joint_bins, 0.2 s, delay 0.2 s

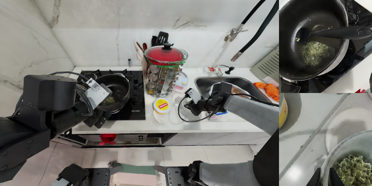R joints -25 92 52 -31 -28 -60, 333 -301 62, 47 30 -83, 61 -79 7, 10. L joints -21 51 57 -51 -6 24, 250 152 236, 70 -16 -70, -53 -76 -36, 98. Camera 59 -3 554, 60 -2 -80, -1 -100 1

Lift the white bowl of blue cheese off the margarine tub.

128 134 124 136 128 129 0 110 125 111 151 123 146 255
